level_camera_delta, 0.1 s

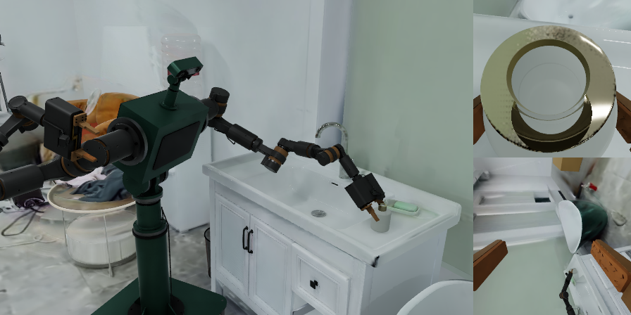R -367 367 1099, 84 28 -46, -23 96 15, 72. L 523 757 1473, 50 71 -49, -69 -1 -72, 65. Base. Camera 819, 0 34 94, 100 0 0

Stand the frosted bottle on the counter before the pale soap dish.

R500500500 L500503500500500500494
